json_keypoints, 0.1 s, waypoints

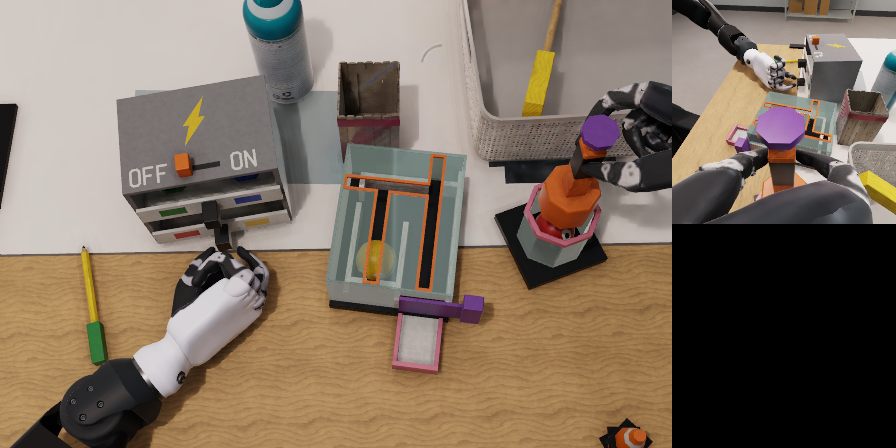R 534 -174 207, -14 87 -47, 99 15 -1, 18, tips -16 95 167, -15 140 176, -33 104 137, -39 104 115, -53 104 115. L 505 182 27, 86 18 -47, 18 -98 -6, 26, tips 42 108 148, 41 162 145, 50 117 106, 63 116 91, 86 113 82. Camera 192 -1 876, 38 6 -92, 2 -100 -6
{"right": {"points": [550.6, -279.0, 263.5, 515.1, -177.4, 207.1, 553.1, -171.6, 206.8], "thumb": [-16.3, 95.4, 166.9], "index": [-15.4, 139.9, 176.5], "middle": [-33.4, 104.3, 136.7], "ring": [-38.9, 104.0, 115.1], "little": [-53.4, 104.1, 114.7]}, "left": {"points": [402.1, 159.7, 84.1, 509.5, 159.1, 25.8, 501.4, 204.3, 28.7], "thumb": [41.8, 108.4, 147.5], "index": [41.4, 161.7, 145.4], "middle": [50.0, 116.7, 106.5], "ring": [62.7, 115.9, 91.4], "little": [85.6, 113.5, 82.0]}}

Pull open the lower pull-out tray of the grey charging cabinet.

{"right": {"points": [548.7, -277.4, 215.1, 521.8, -174.5, 158.6, 541.6, -171.5, 158.2], "thumb": [-16.4, 94.9, 167.1], "index": [-15.5, 140.6, 176.6]}, "left": {"points": [423.9, 162.7, 79.6, 532.1, 160.9, 22.2, 523.2, 209.2, 25.0], "thumb": [41.8, 108.9, 147.4], "index": [41.3, 161.1, 145.3], "middle": [50.1, 116.7, 106.6], "ring": [62.7, 115.9, 91.3]}}
